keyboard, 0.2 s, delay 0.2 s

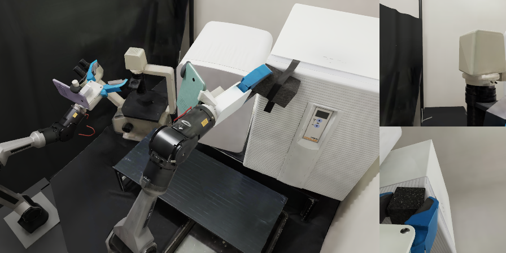R 174 427 558, 67 -4 74, 16 -97 -19, 55. L -297 663 928, 55 -36 76, 81 1 -58, 135. Camera 1034, 0 73 68, 100 0 0

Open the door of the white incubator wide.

R> a4 s10 x4
